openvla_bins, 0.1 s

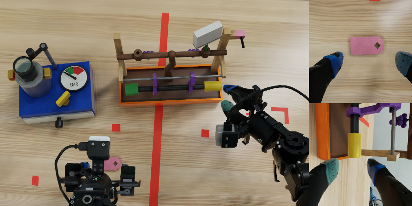R 160 -17 868, -53 -56 63, -4 -73 -68, 37. L -111 145 865, 1 -19 98, 100 5 0, 75. Camera 910, 0 -33 -94

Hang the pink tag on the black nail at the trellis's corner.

128 128 128 128 128 128 103 128 128 128 128 128 128 205
